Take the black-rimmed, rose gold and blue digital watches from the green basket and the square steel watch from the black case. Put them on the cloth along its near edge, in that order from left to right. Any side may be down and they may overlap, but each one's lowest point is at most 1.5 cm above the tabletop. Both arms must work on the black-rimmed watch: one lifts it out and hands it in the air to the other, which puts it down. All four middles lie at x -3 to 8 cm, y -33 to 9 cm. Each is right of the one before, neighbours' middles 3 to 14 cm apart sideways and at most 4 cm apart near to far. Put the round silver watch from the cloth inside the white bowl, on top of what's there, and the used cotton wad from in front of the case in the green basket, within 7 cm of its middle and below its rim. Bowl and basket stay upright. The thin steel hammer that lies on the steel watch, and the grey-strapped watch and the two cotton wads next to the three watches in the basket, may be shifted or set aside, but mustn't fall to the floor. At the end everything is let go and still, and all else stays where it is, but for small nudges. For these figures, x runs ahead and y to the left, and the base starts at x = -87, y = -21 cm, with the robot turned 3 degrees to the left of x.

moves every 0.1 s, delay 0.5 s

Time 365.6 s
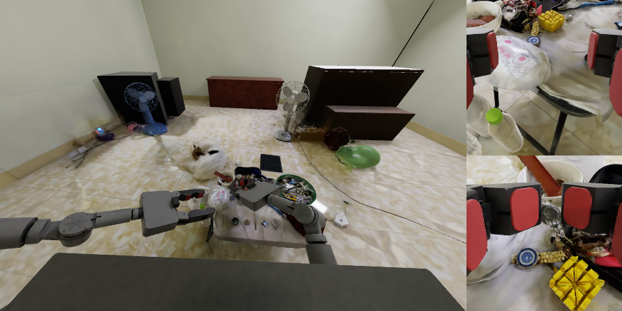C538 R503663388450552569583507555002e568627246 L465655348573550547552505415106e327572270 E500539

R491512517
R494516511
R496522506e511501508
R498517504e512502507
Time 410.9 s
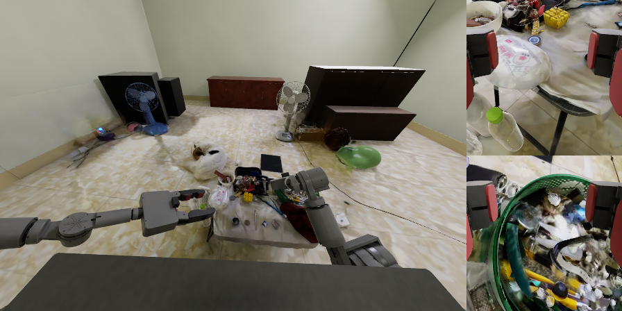C538 R589665398531569565592462497106e587623274 L465655348573550547552505415106e327572270 E500539

R543481465502490510500
R542490462501490509500e539506480
R543495461502491508500e536505475
R542499460502491508500
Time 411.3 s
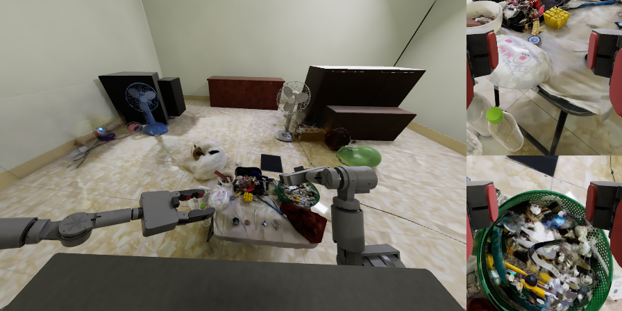C538 R597648391518569570595471505106e593623273 L465655348573550547552505415106e327572270 E500539

R543501460502492508500
R542501460501492508500
R542500462501492508500
R535500466502493506500
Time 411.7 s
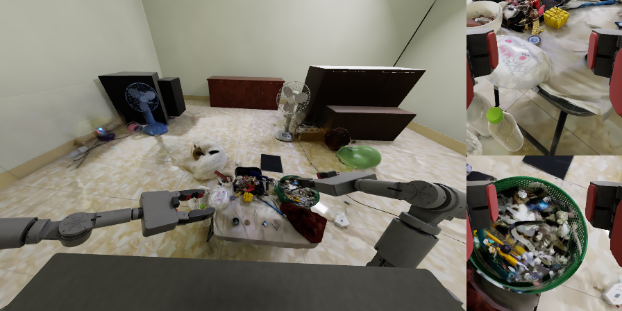C538 R615641376497568573597484519106e611626266 L465655348573550547552505415106e327572270 E500539

R531500471502494505500
R523499480501496504500
R513499488500498503500
R506499495
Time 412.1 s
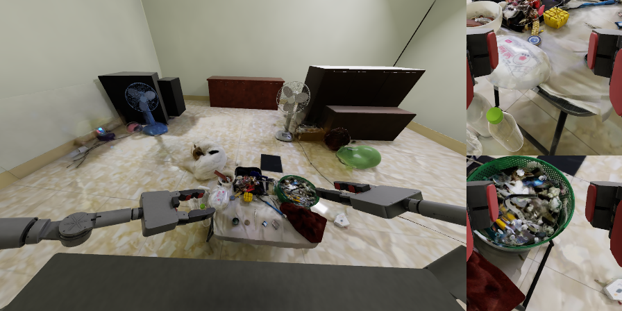C538 R632642359481565573595494531106e626627254 L465655348573550547552505415106e327572270 E500539

R501499499
hold
hold
R494501501
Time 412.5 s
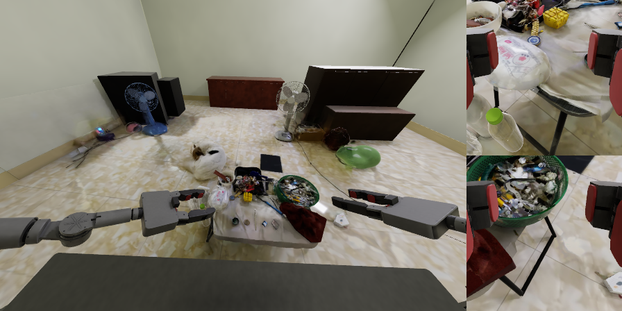C538 R644642348471562573593500537106e636624247 L465655348573550547552505415106e327572270 E500539

R488501503500501499500
R473503507500503498500
R460505510499504497500
R450507511499505497500
R443508513499506497500
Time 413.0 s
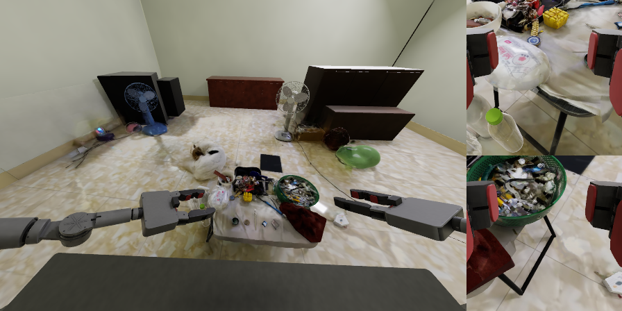C538 R645642347470562573593500537106e636624246 L465655348573550547552505415106e327572270 E500539

R442508514499506497500
R446504516499504496500e548484444
R465505507500503497500
R461511503499504496500e554451462 Le505504487
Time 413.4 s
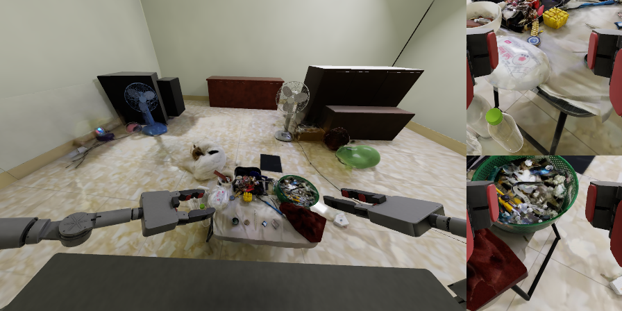C538 R632643351476563573594497534106e628628246 L465655348573550547552505415106e327572270 E500539

R450507512498503497500e506465508 L501499498e506503483
R473501508500504497500e471481497
R489496501502504497500e473479474 L499504499
R475501503501506496500e455491490 L498505501
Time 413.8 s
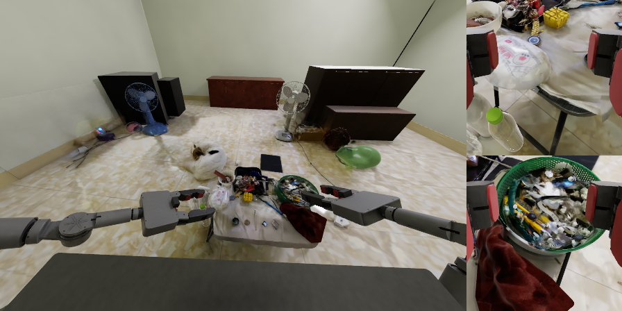C538 R609645358483565574596494527106e626629238 L465655348573550547552505415106e327572270 E500539

R450505510500507495500e429505514 L499507500e508510483
R441504513500507496500e424508524 L498508501
R440503515500506496500e422504521 L497512500
R438506513499505497500 L498509500
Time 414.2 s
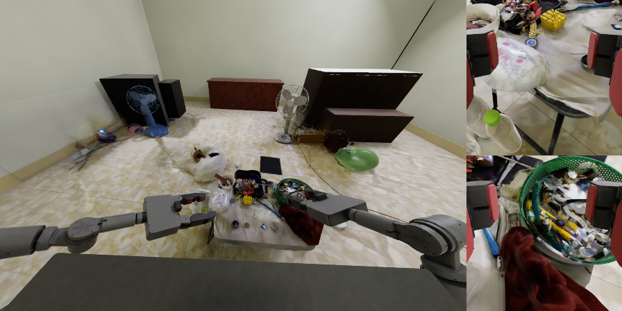C539 R594661359486568572596492526106e633630233 L466664346573550547552505415106e328584264 E500539

R440505515500506496500 L499506500
R440509515500506496500e433483511 L500504500
R441511515500506496500e437478511
R443518514499505496500
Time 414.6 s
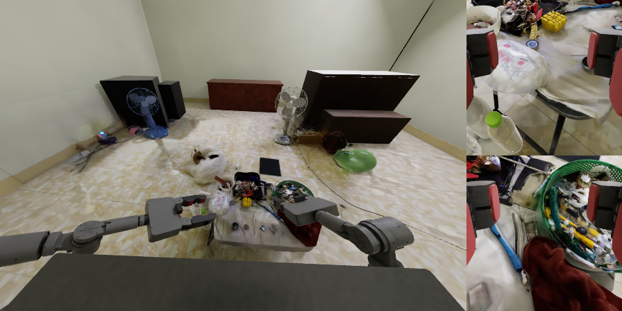C538 R575672363499568573598486516106e605640237 L465673347573550546551505414106e327593264 E500539

R449522515500504497500
R454524512500503498500
R461524510500503498500
R474516508e491482527
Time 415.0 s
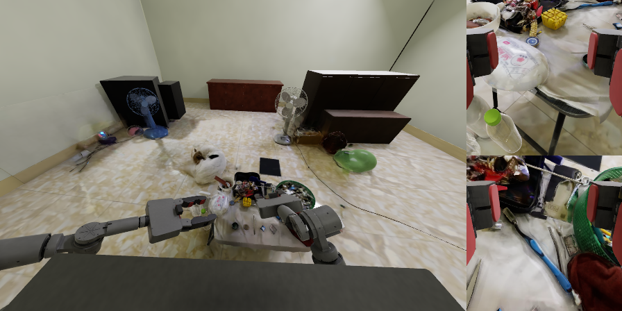C538 R551678370509570571598480507106e578637245 L465675347573550546551505414106e328595262 E500539

R485508506501501499500
R493503503
R498498502
hold
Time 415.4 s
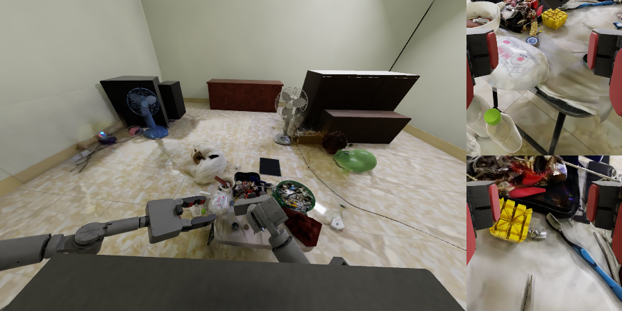C538 R530689376516570569597476501106e562629252 L465675347573550546551505414106e328595262 E500539

hold
R501503501
R504507502
R506512502
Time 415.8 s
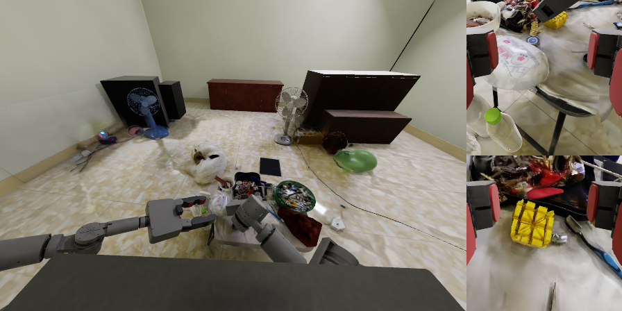C538 R525693378519570569597474500106e560625260 L465675347573550546551505414106e328595262 E500539

R508515503e512504508
R503512503e509500511
R498506505
R496504504
R496505503
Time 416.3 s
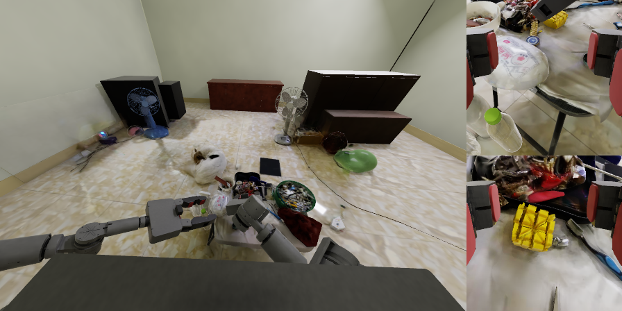C538 R525694379518569570597475500106e561625261 L465675347573550546551505414106e328595262 E500539

R497506502
R498505501e504498508
R500503500e505499508
hold
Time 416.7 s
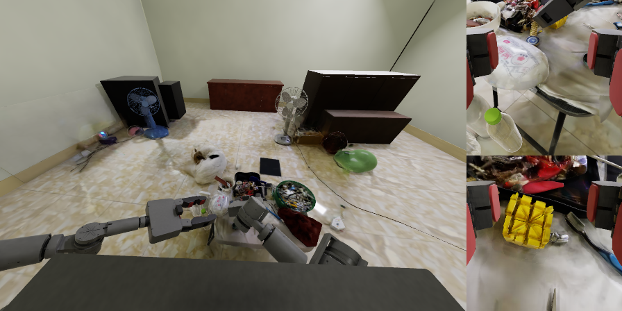C538 R527699380519570569597474500106e563626263 L465675347573550546551505414106e328595262 E500539

R502499500
R504499500
R505500499
R506500499
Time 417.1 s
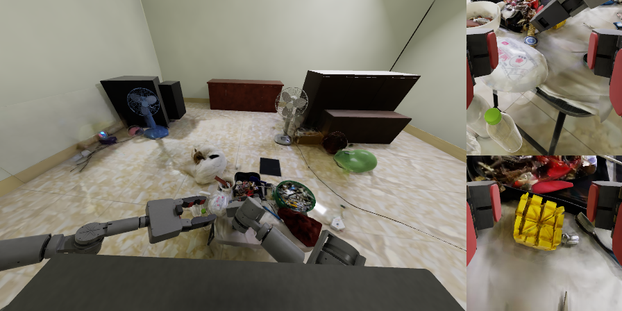C538 R525701380518569570597475500106e563625265 L465675347573550546551505414106e328595262 E500539

R507500499
R508500499e511502506
R506500499e511501508
R504501499
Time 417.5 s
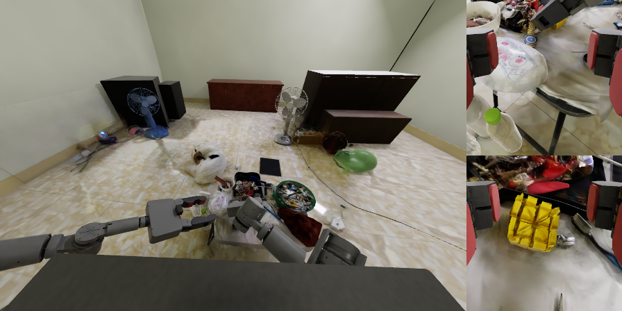C538 R526701381518569570597474500106e564625265 L465675347573550546551505414106e328595262 E500539

R503495500
R501492499
R498489497
R497487496
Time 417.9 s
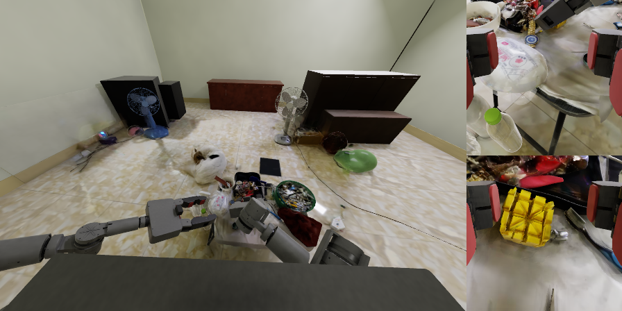C538 R529702379518570569597475500106e567627266 L465675347573550546551505414106e328595262 E500539

R494482492
R490478489
R491483491e496495505
R495489494e500495507
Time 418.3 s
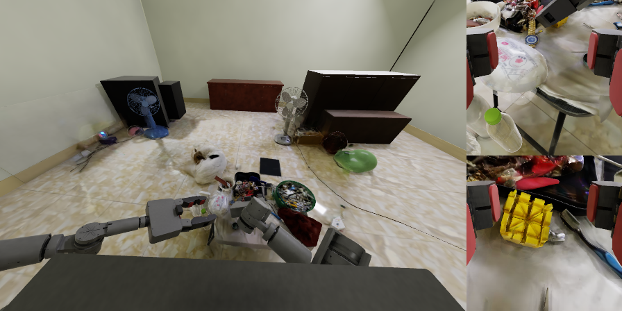C538 R530700379519569570597474500106e569627267 L465675347573550546551505414106e328595262 E500539

R497494497
hold
hold
hold
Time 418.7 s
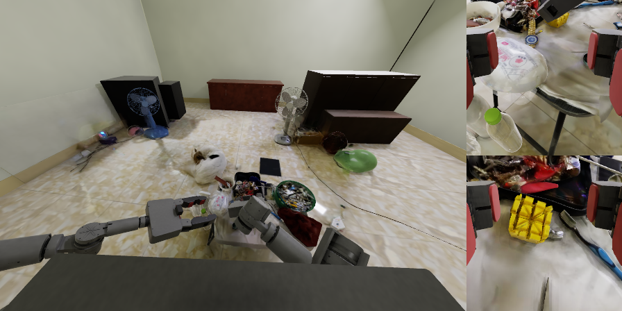C538 R527693376518570569597474500106e567626267 L465675347573550546551505414106e328595262 E500539

hold
R500504502
R500509505
R500515508
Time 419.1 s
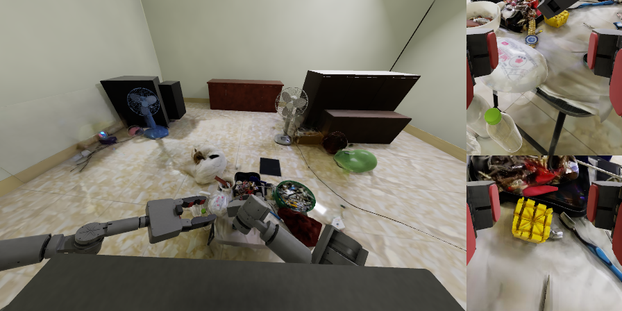C538 R527690375519570569597474500106e567625268 L465675347573550546551505414106e328595262 E500539

R500518511
R499515509
R497510506
R496507503
R497506503e499496506
R498503502e501496506
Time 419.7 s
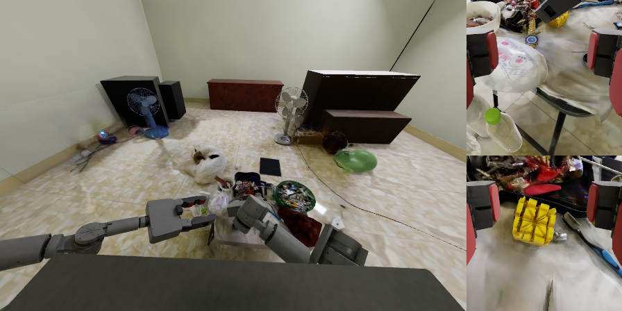C538 R527695378519570569597474500106e567625269 L465675347573550546551505414106e328595262 E500539

hold
hold
hold
hold
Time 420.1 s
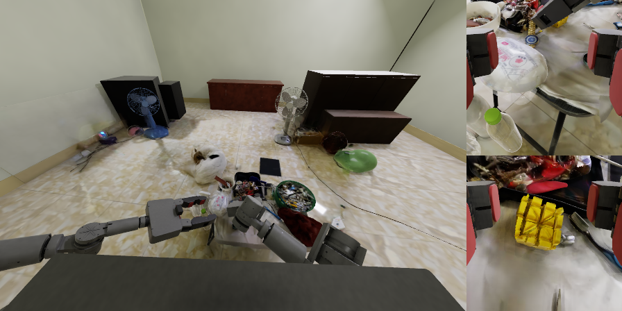C538 R526700380519570569597474500106e566624269 L465675347573550546551505414106e328595262 E500539

R500500500
R500501500
R500502500
hold
R500502500
R500502500
R500502500
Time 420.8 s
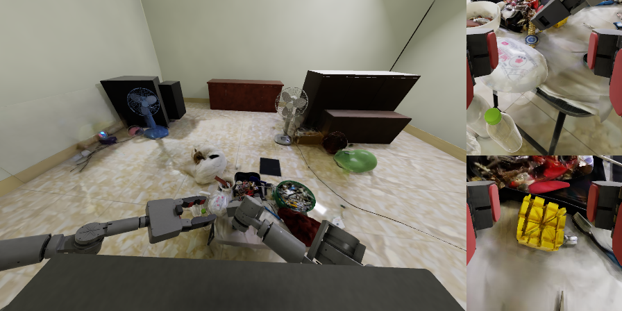C538 R526700380519570569597474500106e566623271 L465675347573550546551505414106e328595262 E500539

R500502500
R500502500
R500500500
R500500500
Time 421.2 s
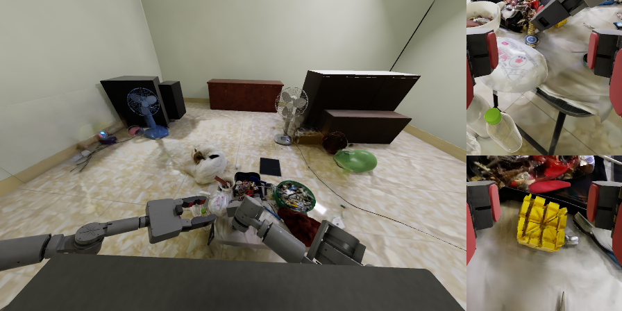C538 R526701380519569570597474500106e566623271 L465675347573550546551505414106e328595262 E500539

hold
hold
R502500500
R504500499
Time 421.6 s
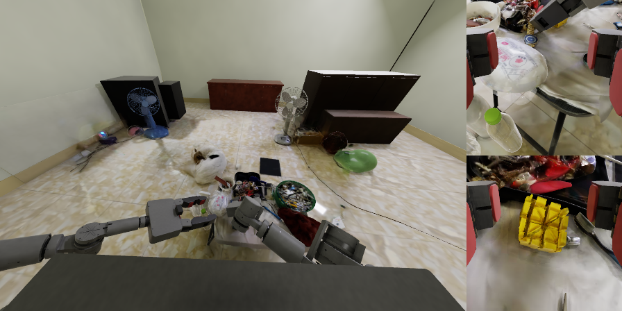C538 R525701381518569570597475499106e566623270 L465675347573550546551505414106e328595262 E500539

R505500499
R507500499
R507500499
R507501498
R506501499
R505500499
R503500499
